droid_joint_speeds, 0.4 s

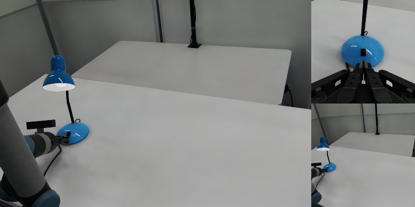R joints -186 -59 148 -229 -61 -23, 475 206 69, 71 42 -57, 51 -86 0, 1. Camera 18 -619 727, 67 50 -55, 52 -84 -13

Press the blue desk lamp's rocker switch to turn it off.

[0.17, 0.02, -0.26, 0.18, -0.13, 0.12, 1.00]
